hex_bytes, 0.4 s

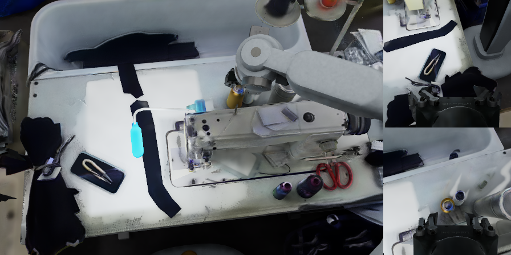R 139 915 463, 3 96 28, 98 2 -18, 57. L -399 859 196, 42 91 -2, -7 0 -100, 89. Camera 1075, 0 94 35, 100 0 0

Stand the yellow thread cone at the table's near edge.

7CC7B98C27AA7788F56F58008008008008008001F9
